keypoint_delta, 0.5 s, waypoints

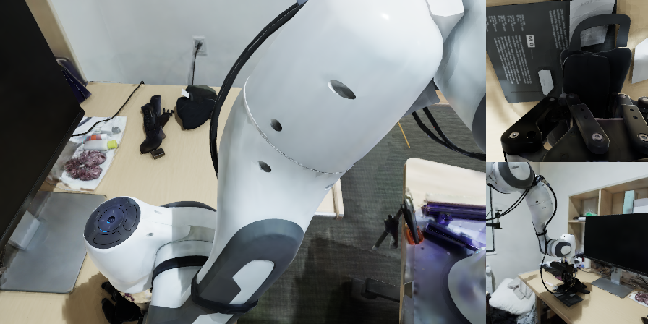R -156 688 186, 0 100 0, -14 -1 -99, 36. Camera 723, 0 78 62, 100 0 0

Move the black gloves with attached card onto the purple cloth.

R498504500498500472506500529
